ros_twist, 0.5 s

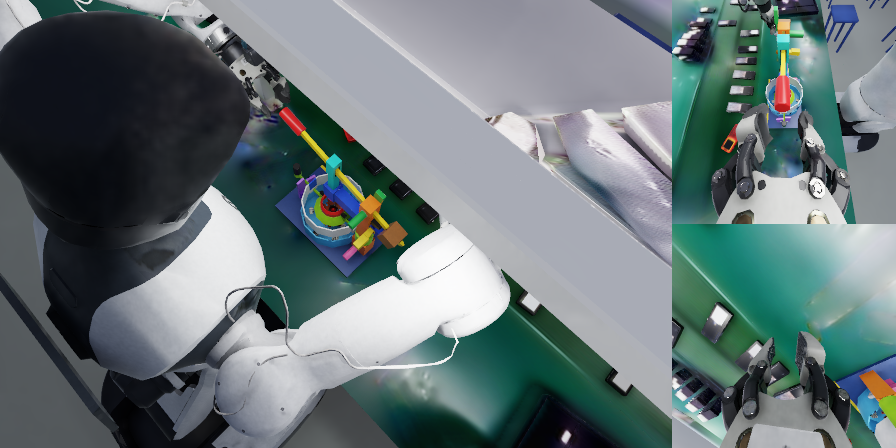R 413 -358 127, -14 -36 -92, -73 67 -15, 30. L 352 161 345, 0 -86 -51, -100 0 0, 38. Camera 54 -318 1131, 24 25 -94, 71 -70 0

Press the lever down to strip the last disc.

right_twist: {linear: {x: 0.000, y: 0.000, z: 0.000}, angular: {x: 0.00, y: 0.00, z: 0.00}}
right_gripper: {position: 0.030}
left_twist: {linear: {x: -0.001, y: 0.023, z: 0.001}, angular: {x: 0.00, y: 0.00, z: 0.00}}
left_gripper: {position: 0.038}
